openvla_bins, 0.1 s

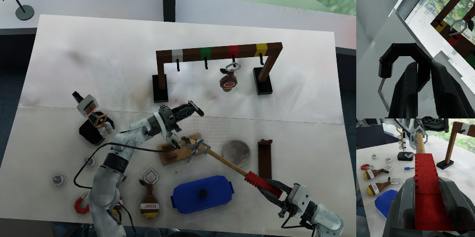R 223 174 847, -82 -45 34, 55 -78 30, 22. L 40 -31 936, 89 -42 20, -38 -41 83, 14. Camera 1132, 1 -37 -93

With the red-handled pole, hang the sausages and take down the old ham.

128 128 128 128 128 128 0 129 132 132 130 125 134 0
